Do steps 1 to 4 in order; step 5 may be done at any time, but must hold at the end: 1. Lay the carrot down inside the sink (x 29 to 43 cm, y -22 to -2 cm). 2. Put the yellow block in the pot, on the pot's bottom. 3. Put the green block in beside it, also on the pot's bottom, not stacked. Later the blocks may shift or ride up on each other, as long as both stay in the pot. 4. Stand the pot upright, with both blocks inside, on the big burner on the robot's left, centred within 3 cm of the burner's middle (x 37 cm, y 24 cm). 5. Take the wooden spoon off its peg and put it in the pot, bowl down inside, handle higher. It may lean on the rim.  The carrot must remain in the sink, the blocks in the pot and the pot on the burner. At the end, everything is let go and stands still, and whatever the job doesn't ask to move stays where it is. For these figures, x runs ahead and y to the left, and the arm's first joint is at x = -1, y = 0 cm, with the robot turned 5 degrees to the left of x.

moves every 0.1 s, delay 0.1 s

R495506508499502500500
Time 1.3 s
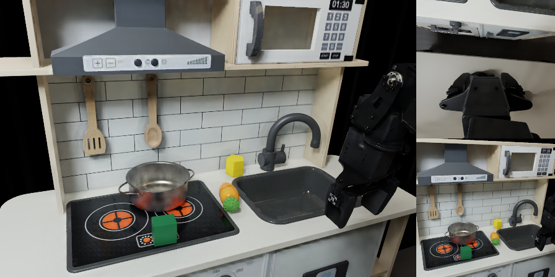C522 R548557330496599515411503454052

R494512515499503498500
R484518531499505498500
R477524543497507498500
R471528549495507499500
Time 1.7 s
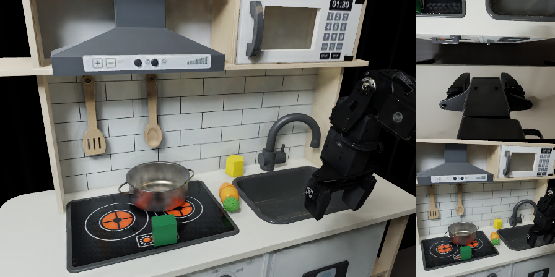C522 R543560339495599516408501461052

R469530552494509499500
R468526554494509499500
R467524555495509499500
R468518554495509499500
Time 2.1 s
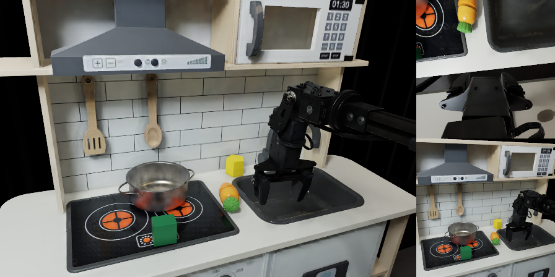C522 R531570361496599511403499476052

R470513551495508499500
R475511542494507499500
R480512534493506497500
R487511522493503496500
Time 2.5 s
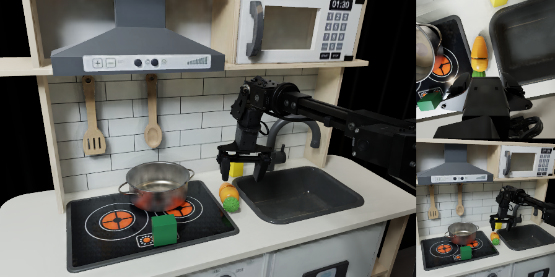C522 R519572381495600508401496489052

R493512511492501496500
R498508503495500497500
R500503500498499498500
hold
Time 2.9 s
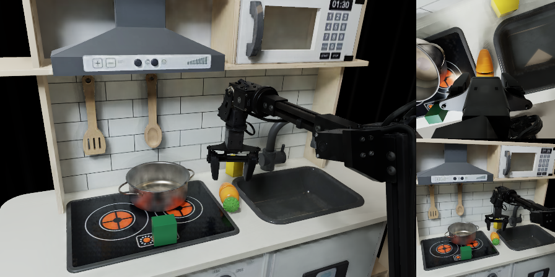C522 R516576386498600501400498492052

hold
R501501498
hold
hold
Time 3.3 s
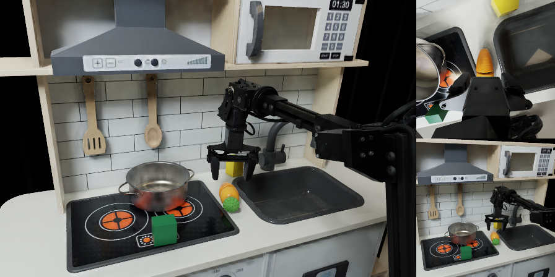C522 R516576386498600501400498492052

hold
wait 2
R500509501
R500520501
R499525501
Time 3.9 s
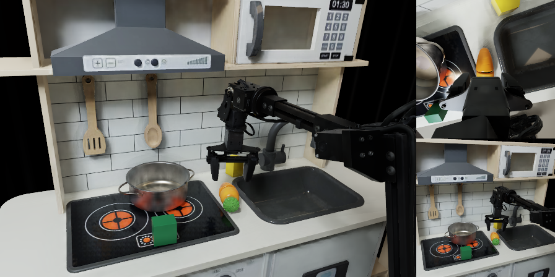C522 R516577385498600500400498492052

R499528501500500499500
R499522500
R499516499
R500510500500500500460
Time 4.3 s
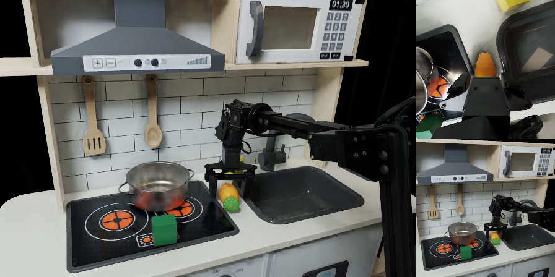C522 R515586385499600499400499491052

R500505500500500500460
R499502500501500500464
R500502501501500500465
R500503501501500500465
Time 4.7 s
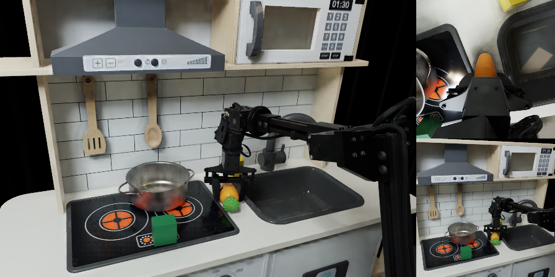C522 R515587385499600499400499491036

R499502501501500500465
hold
hold
hold
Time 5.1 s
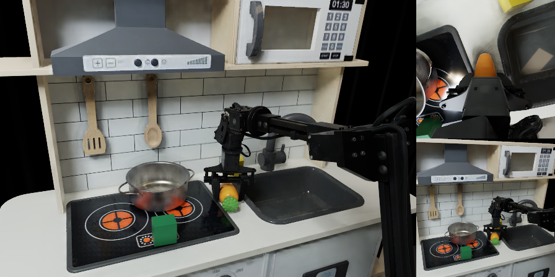C522 R515587386498600500400498491036

hold
R505488502
R510474504501500500490
R525473507
R537474511
R554484516
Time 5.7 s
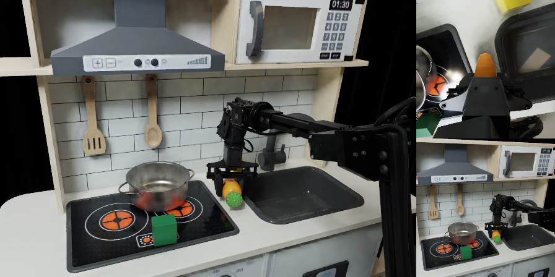C522 R518584386499600497401499488036

R563489519502503500490
R556505516501503499490
R546517512
R528530507
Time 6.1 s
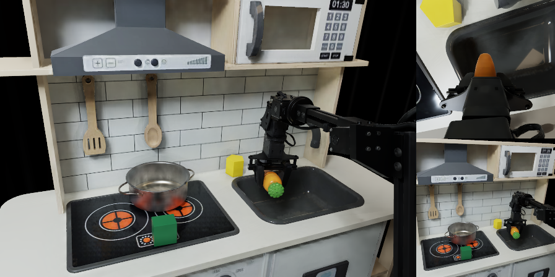C522 R538583393499600499401499490036

R515538503
R507537500
R504531499
R504520500
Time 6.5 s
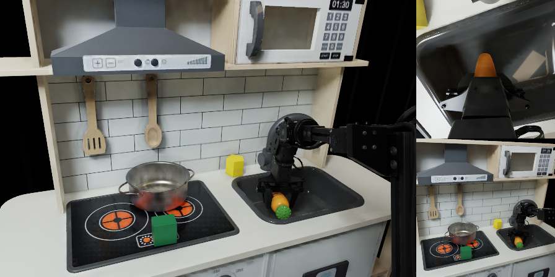C522 R543597394499600500400499491036

R504514500
R503506501499500500516
R504500502499500500516
R504501501500500500513
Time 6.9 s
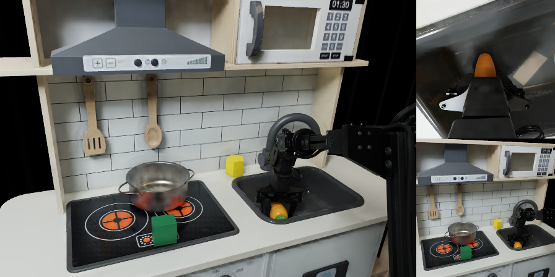C522 R543603394499600500400499491043

R503499501
R504497502
R504497502
R503498501
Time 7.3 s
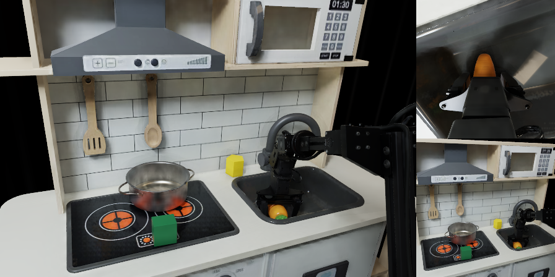C522 R543603394500600499400499491051

R502498501
hold
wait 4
R500485501
R500470502501500500500
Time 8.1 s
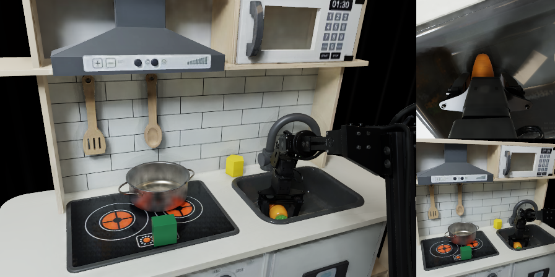C522 R544603394500600499400499491051

R498454502
R496440501503501500500
R481444506515501501500
R466453511526501501500
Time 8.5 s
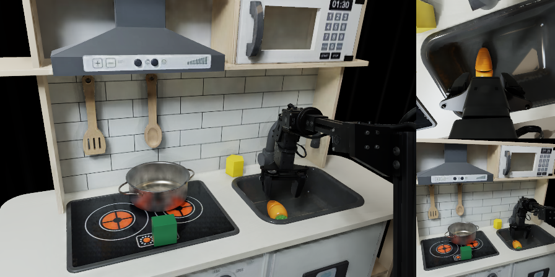C522 R544587395500600501400500492051

R456464527533500502500
R448472540535498504500
R455485539527499504500
R464492534521499504500
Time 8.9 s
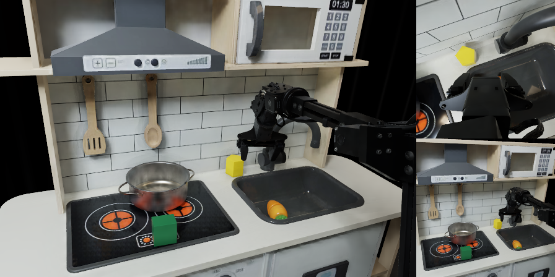C522 R529571407498589545400500495051

R475508522510499502500
R485515512
R491510506
R494504502
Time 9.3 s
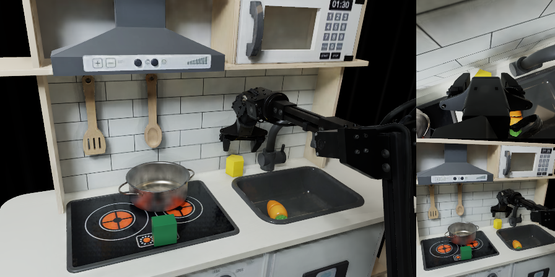C522 R522573416496582557400499494051

R495501501
R495500501
R495501501
R495501500
R497502500
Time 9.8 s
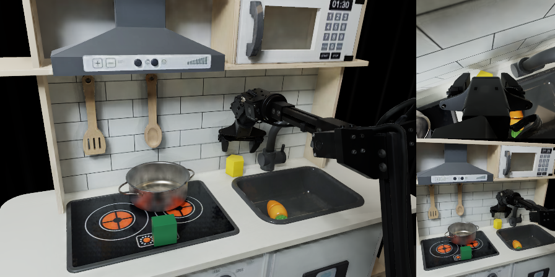C522 R521573416496582557400499494051

hold
hold
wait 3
R500509499499500499500
R500518498
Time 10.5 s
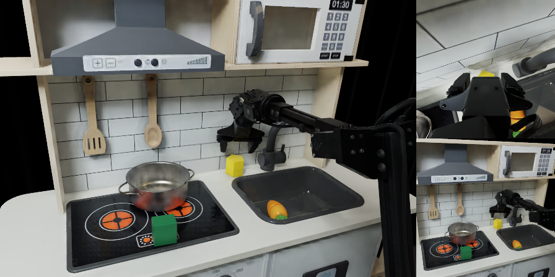C522 R521573416495582558400498494051

R500523497
R500525497
R500518498
R500515498
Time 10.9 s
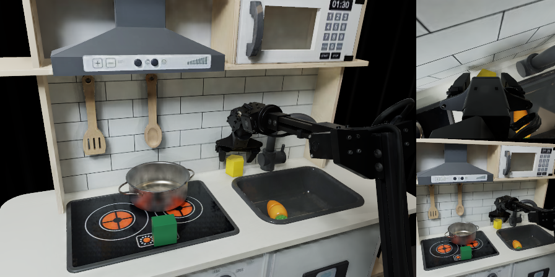C522 R520580416496581558400499495051

R500509498498500499460
R501506498498500499460
R501503498499500500463
R500503498499500500463
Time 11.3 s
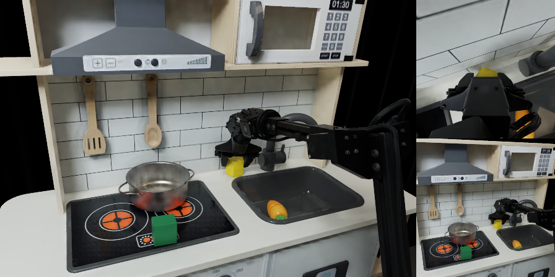C522 R520582417496581558400499495038

R500503498499500499463
R500502498
R500503498
R501502499
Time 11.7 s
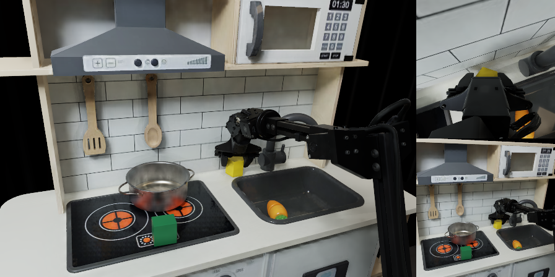C522 R520582417496581558400499495038

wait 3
R500502499
hold
R496488497500501501490
R491476495501501501490
R490461485
R490449477
R481447468507503504490
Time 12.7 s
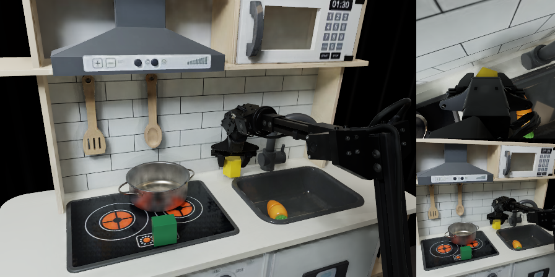C522 R518579412498584553400501495038

R472451463511506507490
R459464458513507509490
R451474457515509510490
R446484465509508506490
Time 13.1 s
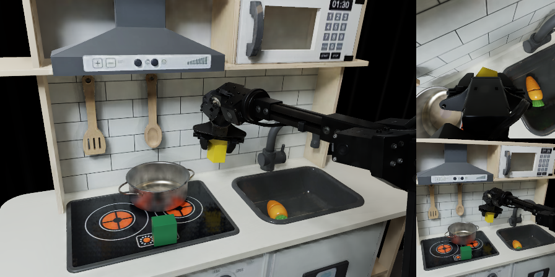C522 R507565398500576565401491510038

R443492472501508501490
R451501487493506497490
R457514497487503493490
R473515504488502494490
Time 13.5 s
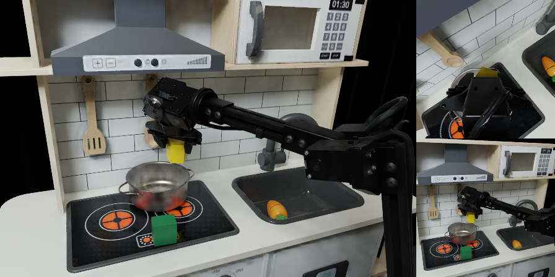C522 R488562389508576564403492521038

R484511507491501496490
R493503504495501498490
R498499503
R500497501
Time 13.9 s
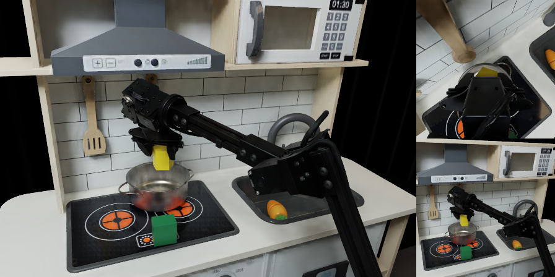C522 R482567391514582555403501524038

R500495500
R500496501
R500495501
R501497500
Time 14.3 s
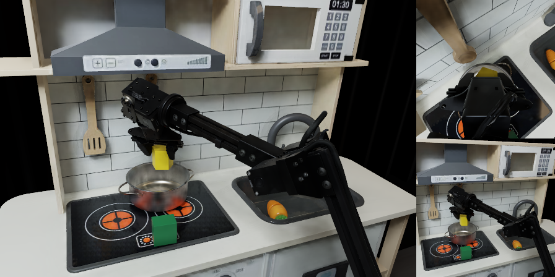C522 R482566391514582555403500524038

hold
hold
R502505501502500501490
R503510503503501501490
R502519503
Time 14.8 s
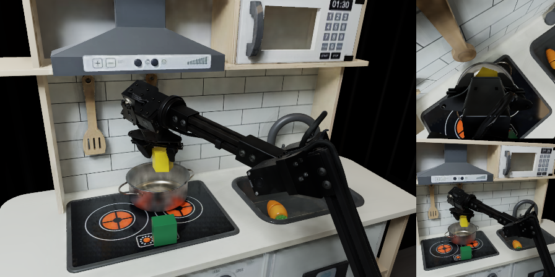C522 R482569390514583554403502523038

R502523503
R503522502
R501517502
R500512502502500501490
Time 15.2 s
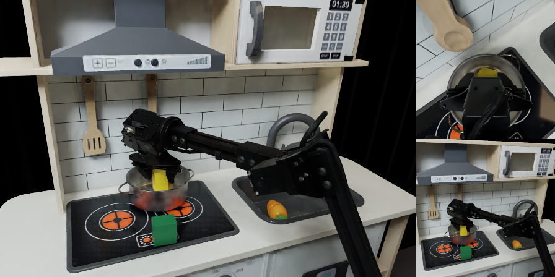C522 R482580390514583553403502523038

R500510502
R500507500501500500514
R500503500500500500510
R500502500500500500507
